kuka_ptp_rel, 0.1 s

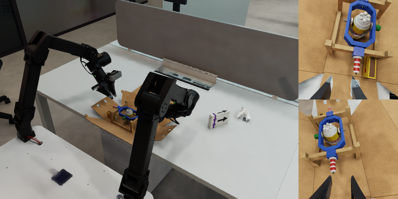R joints 4 110 72 -38 -56 -66, 366 -131 93, 6 84 -55, 98 -16 -13, 25. L joints -11 115 84 -51 41 67, 374 119 90, -2 -67 -74, -99 -11 12, 25. Camera -411 -663 833, 67 48 -57, 58 -81 0

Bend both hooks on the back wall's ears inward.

R: PTP_REL {A1 -1.07, A2 1.25, A3 1.34, A4 -0.51, A5 -0.35, A6 3.15}
R: GRIP(26.3)
L: PTP_REL {A1 1.07, A2 2.00, A3 2.33, A4 -1.26, A5 1.03, A6 -2.57}
L: GRIP(25.9)
